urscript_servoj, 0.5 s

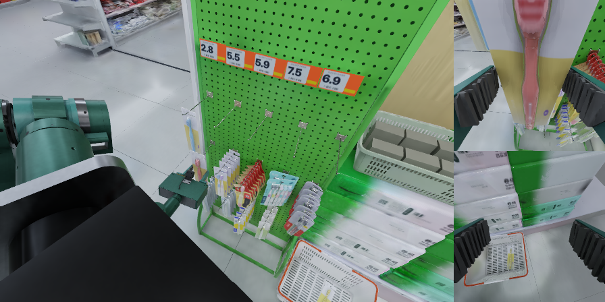R joints -103 79 117 -98 26 44 -11, 553 -468 836, 74 0 -67, -2 -100 -2, 80. L joints 111 116 -104 -98 -67 -18 81, 353 487 896, 90 34 -27, 35 -94 -2, 64. Torso joints 10. Base. Head 42 48. Camera 39 55 1601, 50 45 -74, 67 -74 1
servoj([-1.7993, 1.3783, 2.0377, -1.7126, 0.4548, 0.7699, -0.1951]) # right
rq_move(0) # right
servoj([1.9294, 2.0211, -1.8148, -1.7139, -1.1708, -0.3191, 1.4065]) # left
rq_move(51) # left
set_torso([0.010])
set_base([0.000, 0.000, 0.0000])
set_head([0.7373, 0.8305])

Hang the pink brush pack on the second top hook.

servoj([2.0480, 1.9629, -1.5248, -2.1036, -1.8527, -0.5377, 2.1506]) # left
rq_move(59) # left
set_head([0.7372, 0.8292])
